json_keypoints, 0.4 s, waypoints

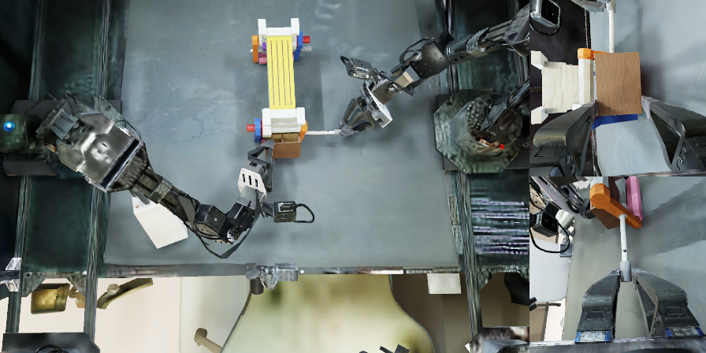R 0 -147 51, -49 73 -47, 71 2 -70, 13. L -54 20 61, 82 -46 -34, -38 -1 -92, 57. Camera -291 28 1039, 18 1 -98, -1 -100 -1
{"right": {"points": [58.9, -235.5, 107.5, -11.3, -147.8, 62.3, 12.1, -147.0, 39.4]}, "left": {"points": [-152.4, 75.6, 101.1, -68.7, 19.7, 25.2, -39.2, 20.2, 96.4]}}

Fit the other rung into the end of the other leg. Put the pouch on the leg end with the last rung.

{"right": {"points": [60.2, -221.9, 109.4, -5.2, -133.7, 59.9, 9.1, -133.2, 45.9]}, "left": {"points": [-152.1, 75.4, 101.7, -60.6, 19.7, 44.7, -46.7, 20.0, 77.9]}}
